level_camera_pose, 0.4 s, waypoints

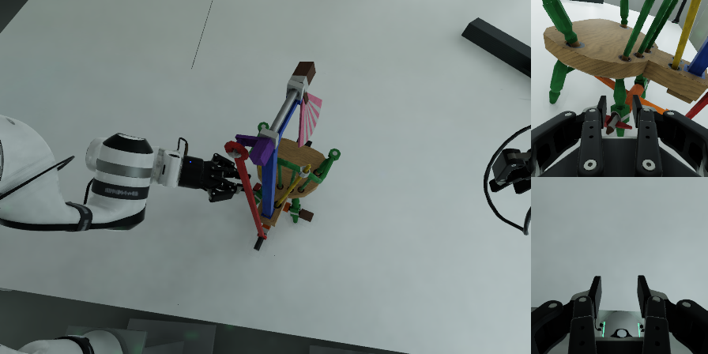R 424 446 210, 0 100 0, 100 0 -9, 39. L -43 656 314, 93 37 -2, 6 -21 -98, 34. Camera 756, 1 89 45, 100 -1 0
R606611302500600500600500491039 L489664329593537498506479402034

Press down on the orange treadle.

L489665328593537499508480402034
